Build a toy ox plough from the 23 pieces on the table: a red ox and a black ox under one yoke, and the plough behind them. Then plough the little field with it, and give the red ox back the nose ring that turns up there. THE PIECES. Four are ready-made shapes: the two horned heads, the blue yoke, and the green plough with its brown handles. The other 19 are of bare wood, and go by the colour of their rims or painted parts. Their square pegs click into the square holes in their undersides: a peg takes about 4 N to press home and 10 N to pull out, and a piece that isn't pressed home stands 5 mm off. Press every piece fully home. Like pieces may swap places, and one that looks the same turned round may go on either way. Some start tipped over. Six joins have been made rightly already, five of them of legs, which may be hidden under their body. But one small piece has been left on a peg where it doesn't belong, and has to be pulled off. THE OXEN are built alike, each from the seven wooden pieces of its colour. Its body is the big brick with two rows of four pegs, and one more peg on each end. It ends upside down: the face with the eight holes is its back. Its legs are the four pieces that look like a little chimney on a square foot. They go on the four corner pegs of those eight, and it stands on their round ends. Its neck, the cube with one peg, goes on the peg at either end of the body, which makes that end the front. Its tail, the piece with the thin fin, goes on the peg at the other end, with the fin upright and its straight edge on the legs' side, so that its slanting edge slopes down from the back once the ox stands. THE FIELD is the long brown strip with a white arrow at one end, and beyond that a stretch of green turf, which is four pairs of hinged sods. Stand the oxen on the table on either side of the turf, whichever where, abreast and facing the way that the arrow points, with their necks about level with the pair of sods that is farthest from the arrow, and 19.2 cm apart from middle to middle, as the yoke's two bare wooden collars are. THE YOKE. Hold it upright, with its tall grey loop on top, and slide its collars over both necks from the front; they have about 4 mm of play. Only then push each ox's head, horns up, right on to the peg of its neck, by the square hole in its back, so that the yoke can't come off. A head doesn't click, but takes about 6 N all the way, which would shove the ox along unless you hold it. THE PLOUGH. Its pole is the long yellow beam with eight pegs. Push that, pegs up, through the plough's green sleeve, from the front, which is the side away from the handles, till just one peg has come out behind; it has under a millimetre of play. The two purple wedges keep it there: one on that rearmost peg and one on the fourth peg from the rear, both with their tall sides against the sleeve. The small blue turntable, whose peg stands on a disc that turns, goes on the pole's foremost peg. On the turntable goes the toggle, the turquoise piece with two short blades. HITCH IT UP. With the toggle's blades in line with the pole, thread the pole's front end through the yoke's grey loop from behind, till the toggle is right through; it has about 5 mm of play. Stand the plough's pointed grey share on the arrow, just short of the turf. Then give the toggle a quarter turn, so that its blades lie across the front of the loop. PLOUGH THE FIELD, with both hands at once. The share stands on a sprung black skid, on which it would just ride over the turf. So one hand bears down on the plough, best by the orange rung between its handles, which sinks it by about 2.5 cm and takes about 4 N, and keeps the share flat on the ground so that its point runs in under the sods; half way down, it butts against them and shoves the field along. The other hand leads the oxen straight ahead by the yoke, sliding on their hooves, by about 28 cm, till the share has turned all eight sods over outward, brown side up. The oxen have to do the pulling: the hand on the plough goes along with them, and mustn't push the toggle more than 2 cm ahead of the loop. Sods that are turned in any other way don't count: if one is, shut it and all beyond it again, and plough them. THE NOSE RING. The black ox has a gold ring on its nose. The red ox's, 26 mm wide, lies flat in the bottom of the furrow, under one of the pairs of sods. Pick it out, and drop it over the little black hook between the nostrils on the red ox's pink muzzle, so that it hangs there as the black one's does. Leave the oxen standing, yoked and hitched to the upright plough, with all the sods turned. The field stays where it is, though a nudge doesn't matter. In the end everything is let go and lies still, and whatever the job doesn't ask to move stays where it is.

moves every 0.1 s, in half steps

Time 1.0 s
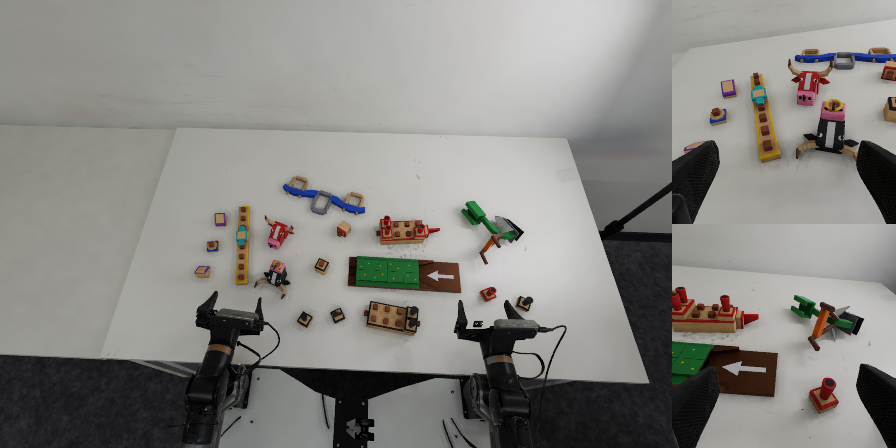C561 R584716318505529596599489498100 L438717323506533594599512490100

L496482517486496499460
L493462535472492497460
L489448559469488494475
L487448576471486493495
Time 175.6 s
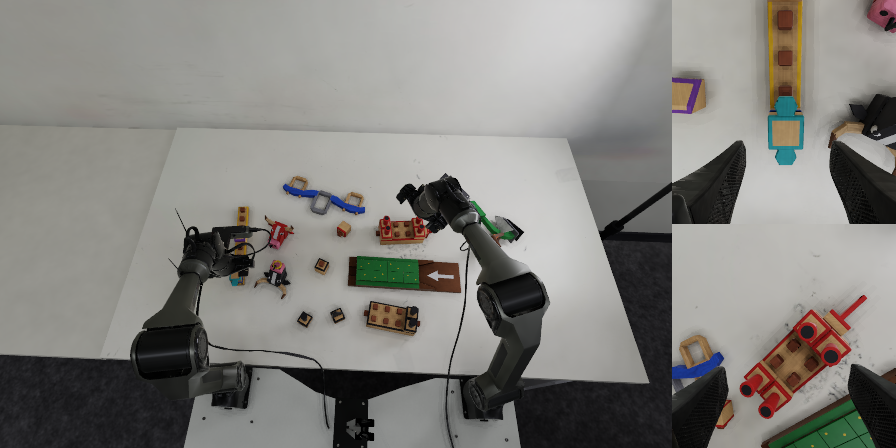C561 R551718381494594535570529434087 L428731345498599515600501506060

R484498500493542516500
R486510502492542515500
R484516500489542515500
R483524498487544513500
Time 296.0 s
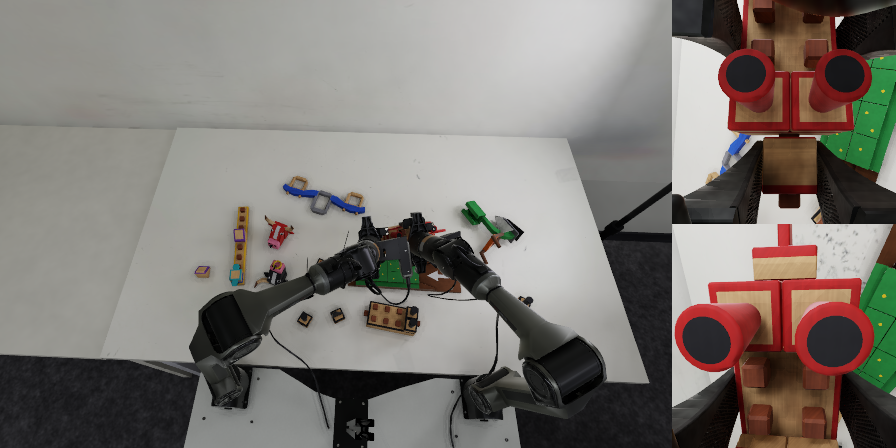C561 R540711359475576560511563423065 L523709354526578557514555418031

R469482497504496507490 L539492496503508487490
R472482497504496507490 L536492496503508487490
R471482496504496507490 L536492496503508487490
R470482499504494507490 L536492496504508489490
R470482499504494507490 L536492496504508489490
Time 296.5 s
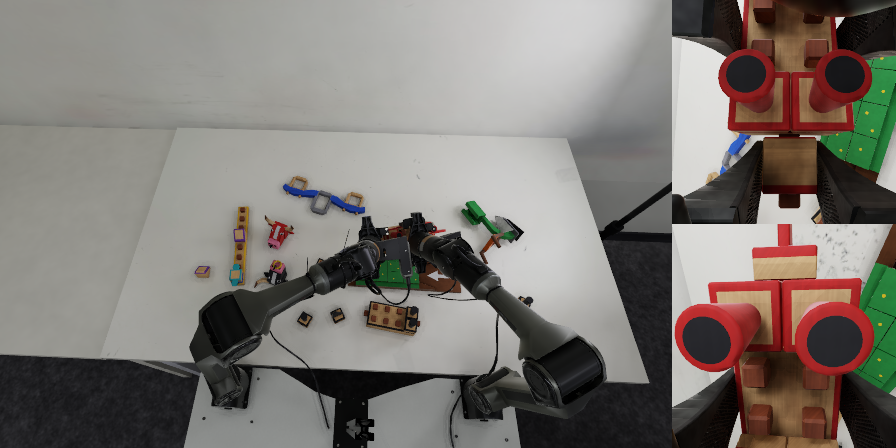C561 R540711359475576559511563423065 L523709354526578557514555418031

R470482499504494507490 L536492496503508487490
R469482497504496507490 L536492496503508487490
R469482497504496507490 L536492496503508487490
R469482497504496507490 L536492496503508487490
R470482499504496507490 L536492496503508487490
R483490498503498503490 L523494499504506492490
R492496499501498502490 L511498501502502496490
R494498499500500500490 L508498501
R500502500 L501500502500500497490
R506504501497500497490 L495502504500498500490
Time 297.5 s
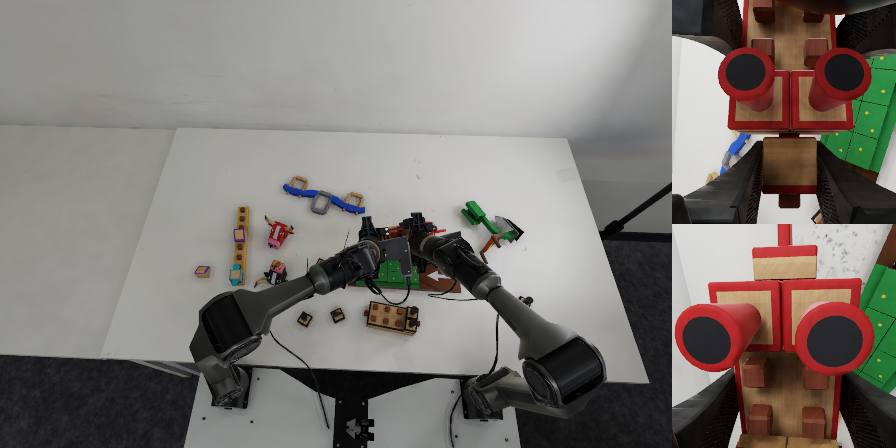C561 R541711359475576559511563423065 L523709354525578557514555418031

R510508500 L490504503
R509508498497500497490 L490504503498498501490
R507508499 L490504503
R503508497 L490504503
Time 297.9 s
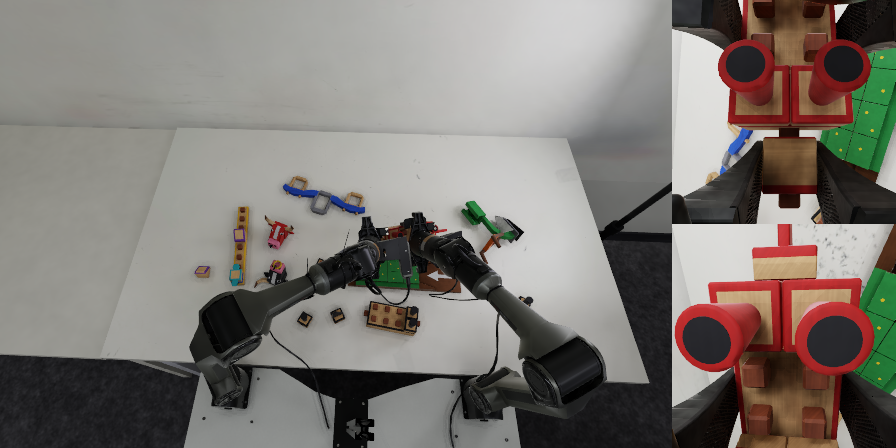C561 R541711359475577559511563423065 L523709354525578557514555418031

R497504497 L497502503
R493500498500500500490 L501500502500500497490
R490498498 L506500501
R493500498 L506500501
R493500498 L504500502
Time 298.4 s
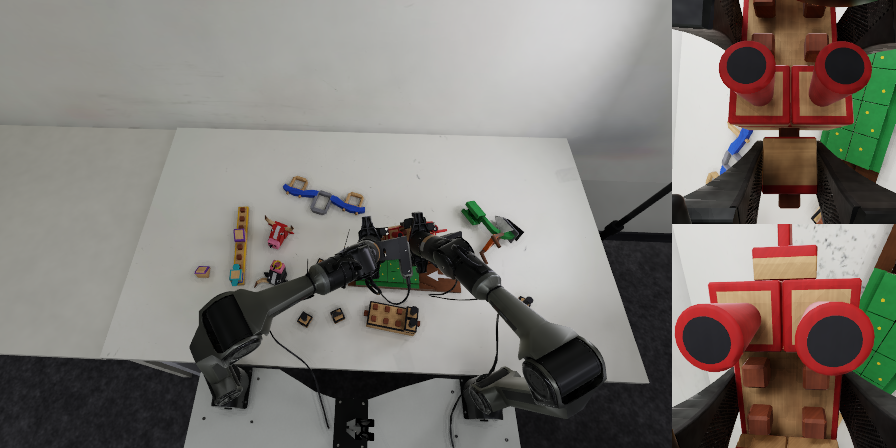C561 R541711359476577560511563423065 L523709354525578557514555418031

R493500498 L506500501
R493500498 L506500501
R493500498 L506500501
R493500498 L504500499
R493500498 L506500501
R493500498 L504500502
R493500498 L504500499
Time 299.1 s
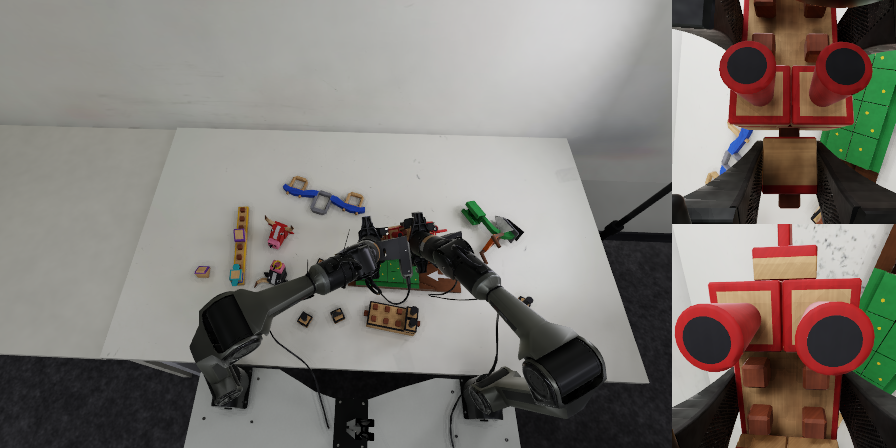C561 R541711359476577560511563423065 L523709354525578557515555418031

R493500498 L504500499
R493500498 L506500501
R494500499 L506500501
R494500499 L506500501
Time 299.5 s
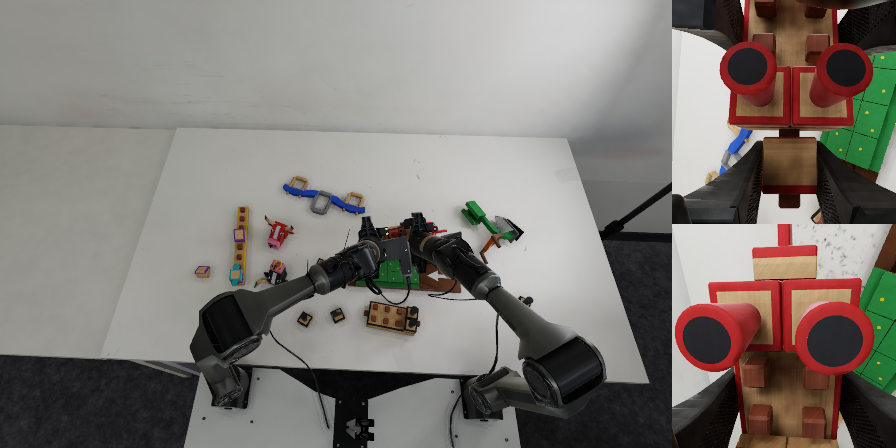C561 R541711359476577560511563423065 L523709354525578557515555418031

R494498499 L506500501
R487494497500496503490 L512498498502504496490
R482492497501494504490 L519496497501506494490
R476488496502494506490 L524494498502506493490
R472486497504494507490 L529494497501508492490
R472484497504494507490 L532492497501508492490
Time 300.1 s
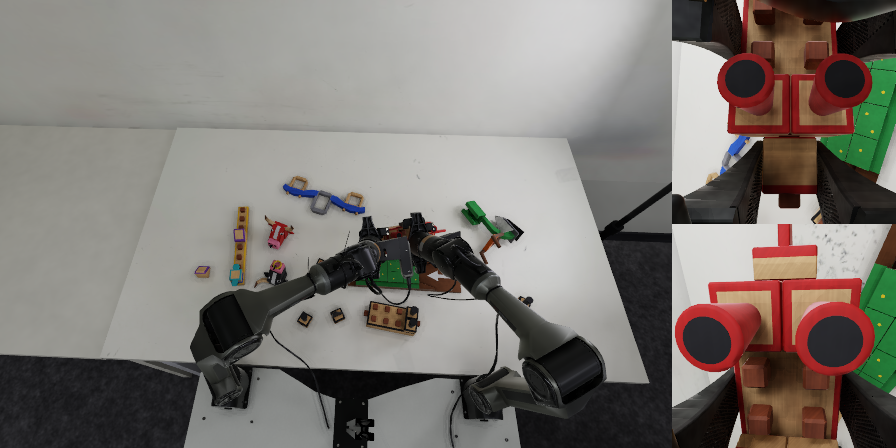C561 R540711359475577559511563423065 L523709354525578557514555418031

R469482497505494509490 L535490495502508490490
R469482497505494509490 L533490496502508490490
R470482499504494507490 L533490496502508490490
R470482499504494507490 L533490496502508490490
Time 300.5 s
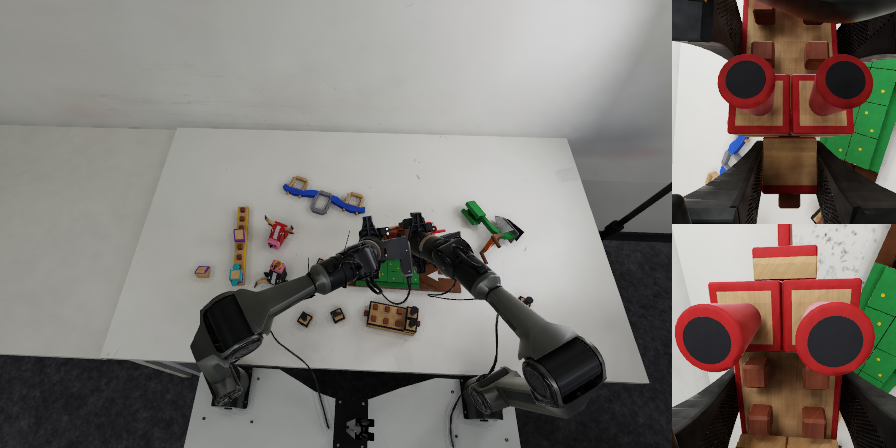C561 R540711359475577559511563423065 L523709354525579557514555418031

R472482497504494507490 L535492495502508490490
R472484497504494507490 L535492495502508490490
R472484497504494507490 L536492496502508490490
R472484497504494507490 L536492496502508490490
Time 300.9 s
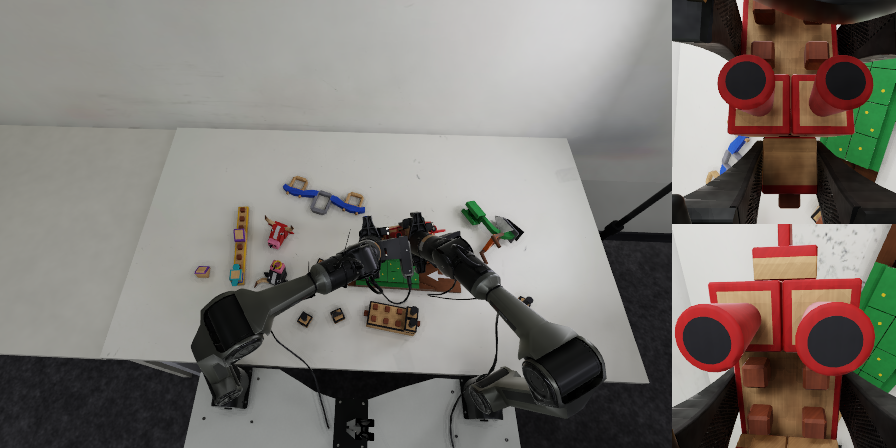C561 R540711359475577559511563423065 L523709354524579557514555418031

R472484497504494507490 L535492495503510487490
R472484497504494507490 L535492495503510487490
R472484497504494507490 L535492495504510489490
R470482499505494509490 L533492496504510489490
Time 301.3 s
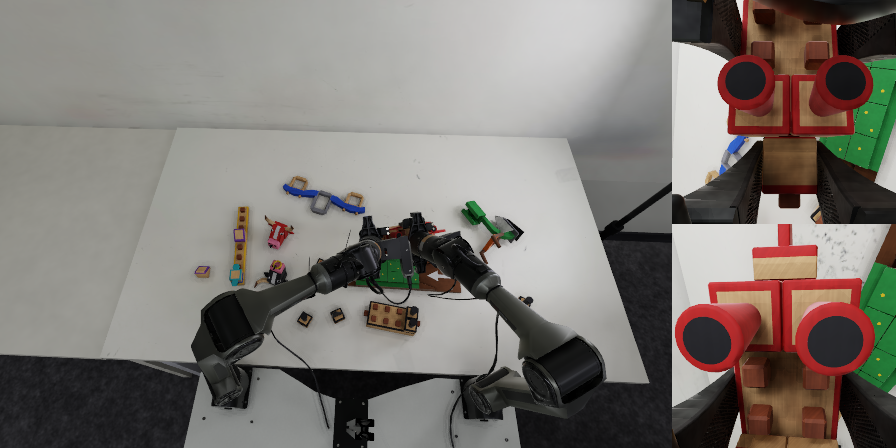C561 R540711359475577559511563423065 L523709354524579556514555417031

R470484499505494509490 L533492496504510489490
R472482497505494509490 L533492496504510489490
R470482499506494508490 L534492497504510489490
R483490498503496503490 L520496499502506493490
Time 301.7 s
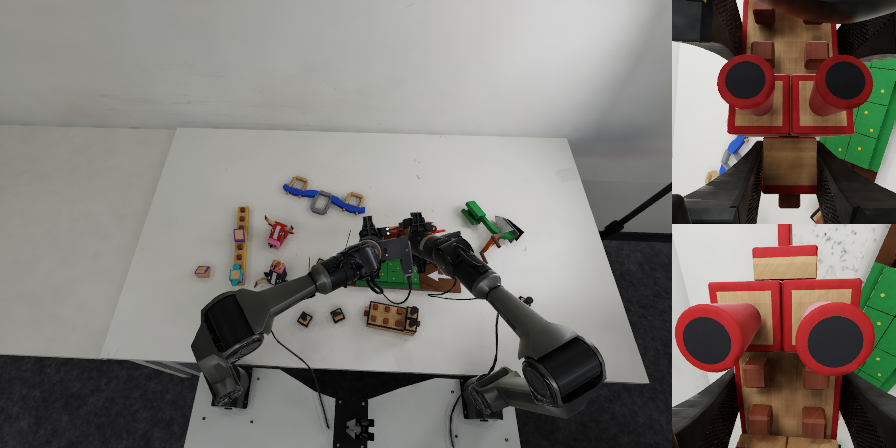C561 R540711359475577559511563423065 L523709354524579556514555417031

R492496499501498502490 L508498501502504496490
R494498499 L506498501500504497490
R501502502502500499490 L500500503500502500490
R506506501500500497490 L494502502500500500490
R511508501497500497490 L488504505500498503490
R514510501 L485504504
R513510500 L487504503
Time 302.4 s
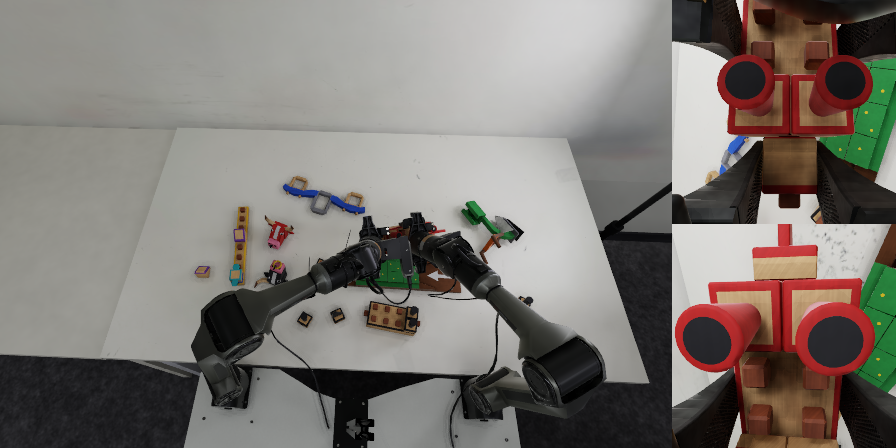C561 R540711359475577559511563423065 L523709354524579556514555417031

R510508500 L487504503
R504506499 L491504502
R499502498500498497490 L498502501500500500490
R496500498500498500490 L503500500500502497490
hold
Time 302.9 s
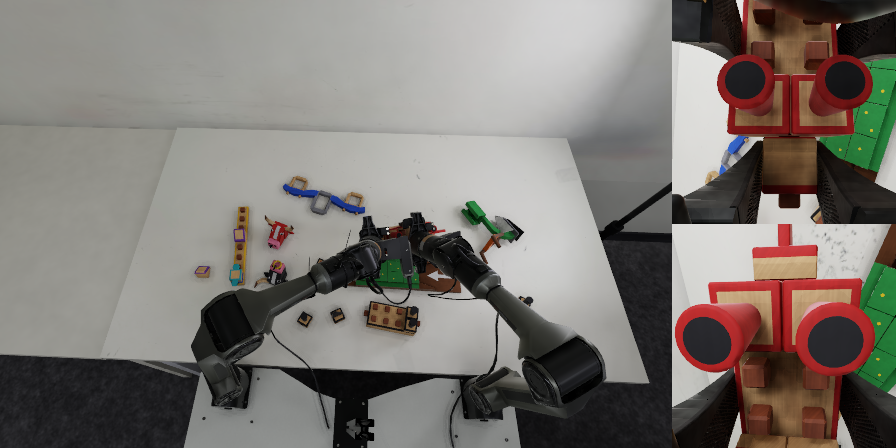C561 R540711359475577559511563423065 L523709354524579556514555417031

hold
hold
hold
L503500500499502498514
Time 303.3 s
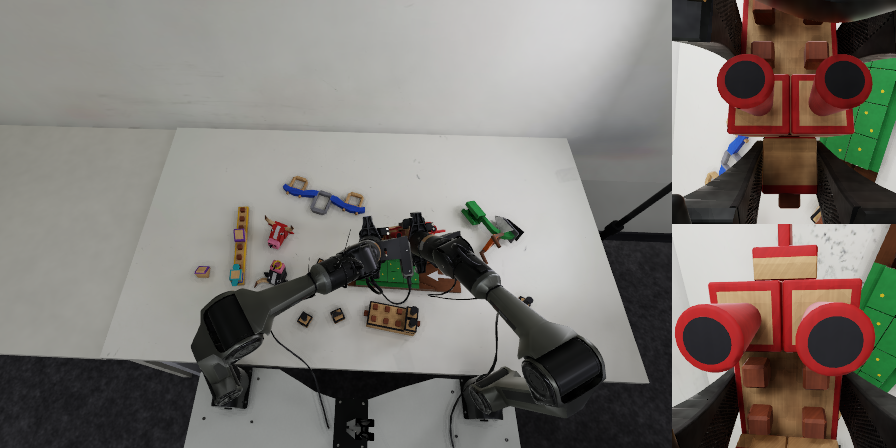C561 R540711359475577559511563423065 L523709354525579556514555417032

L501500502500502500508
L501498502500500500506
hold
hold
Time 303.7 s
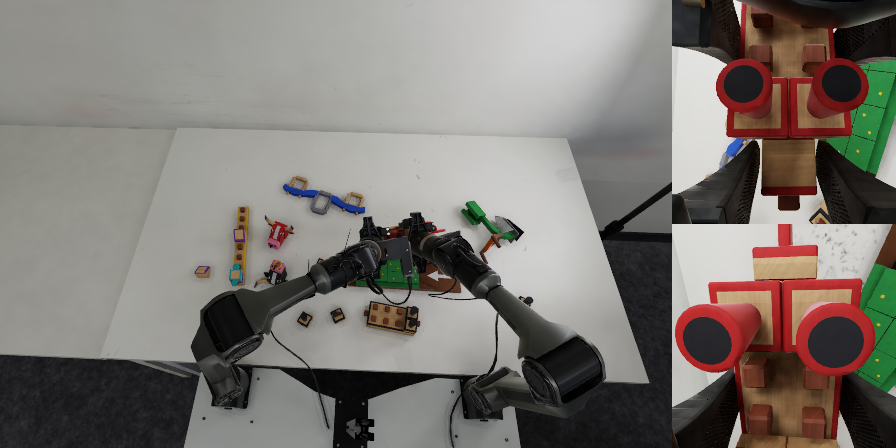C561 R540711359475577559512563423065 L524709354526579556514554417039

hold
hold
hold
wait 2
L491478486
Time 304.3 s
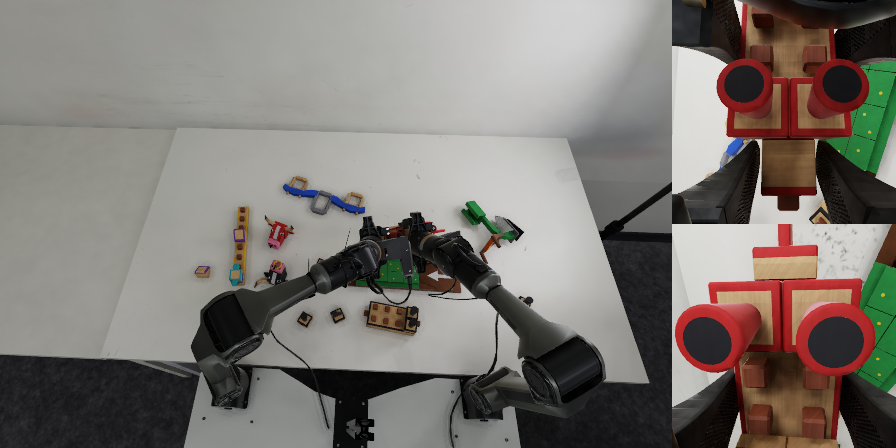C561 R540711359474577559512563423065 L524709354525579556514554417039

L483456470
L472454463493492495540
R504500502 L462464464488484492540
R507500502 L453492471477474488537
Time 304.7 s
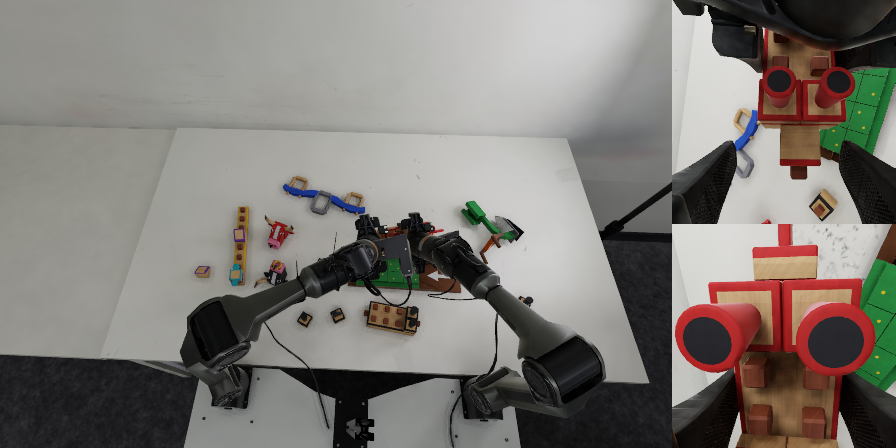C561 R539711359474577558513563423065 L522700350528578556519553417079

R507500502 L448512475470466486518
R507500502 L445522478466462484506
R507500502 L442526480466460484500
R507502502 L444524479468460483500
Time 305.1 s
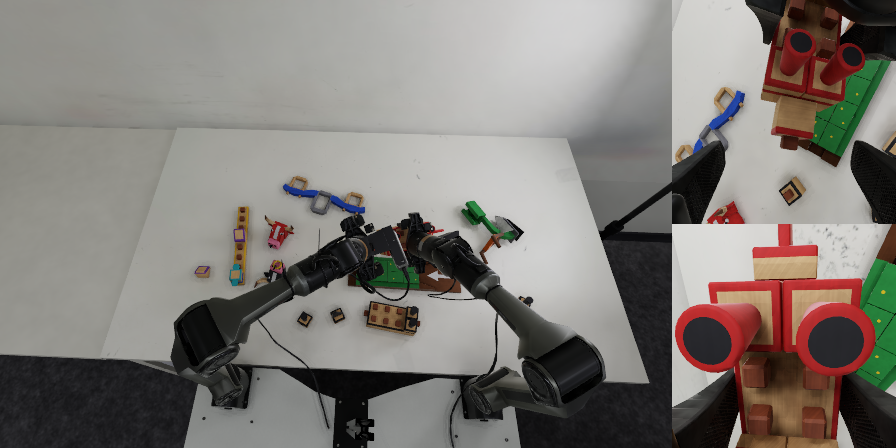C561 R539711359474577558513563423065 L516700348528582550539538416091

R507500502 L447522477468460483500
R507500502 L448522475465460483500
R504500502 L450520474465460483500
R504500502 L453520471465462483500
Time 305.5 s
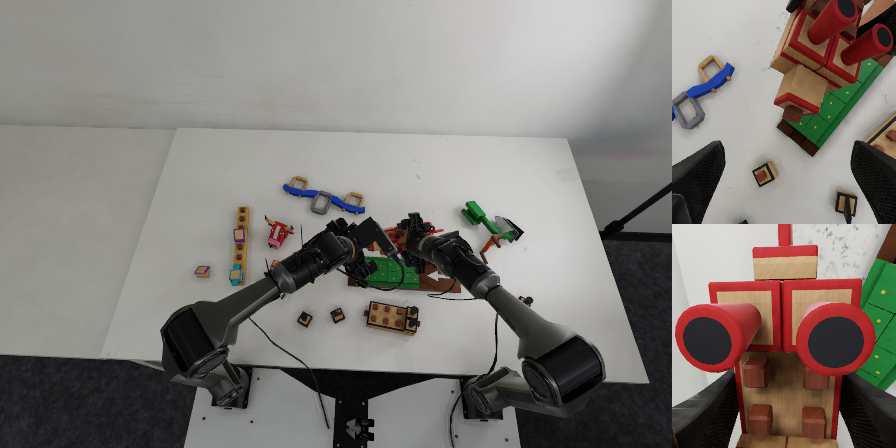C561 R539711359474577558513563423065 L510700346529585543559520422091

R507500502 L454520470466462481500
R507500502 L459518469466462481500
R507500502 L460516468465460483500
R507500502 L463514468465460483500
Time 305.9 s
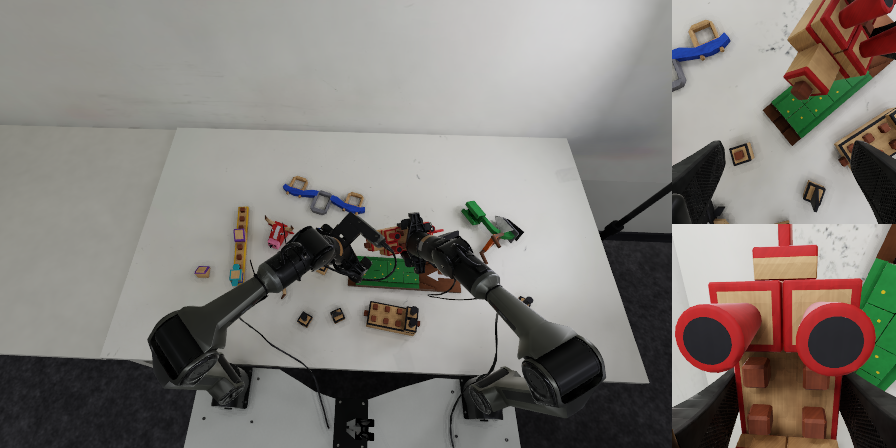C561 R539711359474577558513563423065 L506700344532587537575500433091

R507500502 L463514465465462483500
R507500502 L466514466463462481500
R507500502 L468514464463462481500
R507500502 L471512465463464481500
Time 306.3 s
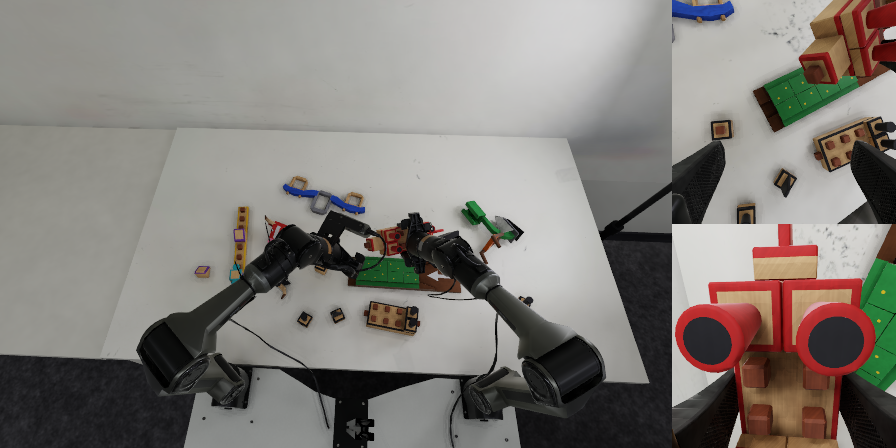C561 R539711359474577558513563423065 L502699341537588531585481451091

R507500502 L472510463465464480500
R507500502 L474508462465464480500
R504500502 L477508462463464481500
R504502502 L479506463463464481500
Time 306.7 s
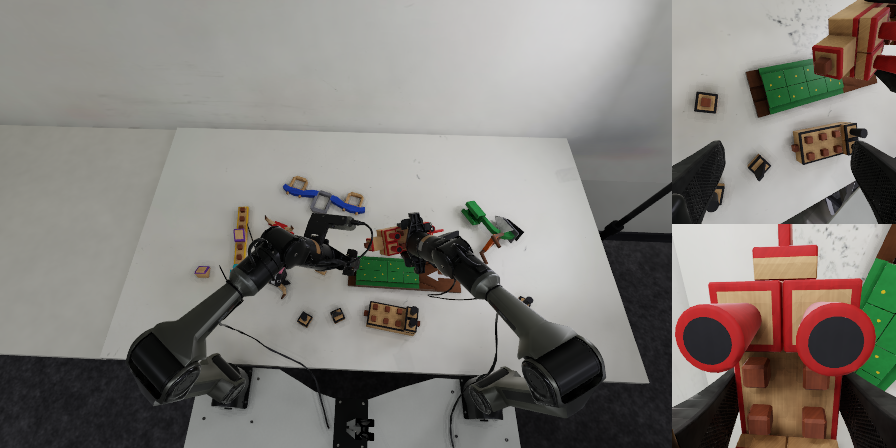C561 R539711359474577558513563423065 L499698338543587526589464472091

L479506463462466479500
L479504463462466479500
L482502463464466478500
R504500502 L485500463464466478500
